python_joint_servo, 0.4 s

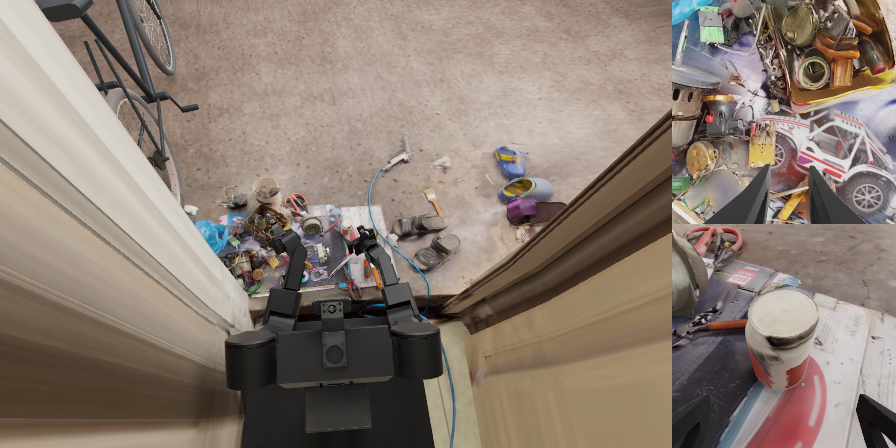R joints -24 7 12 -51 -5 23 9, 580 -117 52, 78 44 -44, 49 -87 0, 89. L joints 25 4 -14 79 -17 46 -80, 512 201 155, 43 35 -83, 57 -82 -5, 25. Camera -134 7 1438, 49 -3 -87, -5 -100 0
right.servo_j([-0.424, 0.123, 0.206, -0.894, -0.083, 0.399, 0.164])
right.gripper.move(0.089)
left.servo_j([0.433, 0.076, -0.242, 1.372, -0.303, 0.805, -1.393])
left.gripper.move(0.025)

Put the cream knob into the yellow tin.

right.gripper.move(0.090)
left.servo_j([0.396, 0.049, -0.204, 1.301, -0.126, 0.772, -1.182])
left.gripper.move(0.026)
